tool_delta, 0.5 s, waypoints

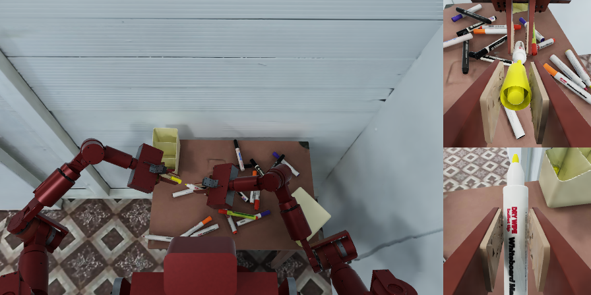R -62 1161 413, -79 60 14, 18 1 98, 16. L -142 1118 429, 83 54 -14, -17 0 -99, 16. Camera 1282, 1 90 44, 100 -1 0

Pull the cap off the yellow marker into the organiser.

R494442537522469479484 L459457476511435496484
